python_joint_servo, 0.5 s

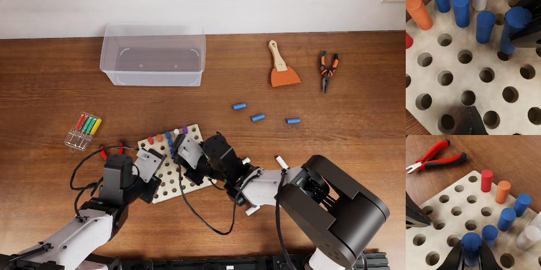R joints 43 110 39 39 -18 -11, 294 88 55, 39 76 -52, 89 -46 -1, 12. L joints -12 76 14 12 13 17, 261 154 29, 54 -35 -76, -54 -84 1, 0. Camera 68 29 794, 37 -2 -93, -3 -100 1
right.servo_j([0.744, 1.925, 0.676, 0.674, -0.308, -0.193])
right.gripper.move(0.012)
left.servo_j([-0.211, 1.329, 0.252, 0.203, 0.230, 0.293])
left.gripper.move(0.000)

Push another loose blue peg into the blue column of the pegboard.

right.servo_j([0.765, 1.919, 0.672, 0.692, -0.268, -0.166])
right.gripper.move(0.000)
left.servo_j([-0.206, 1.340, 0.239, 0.186, 0.230, 0.300])
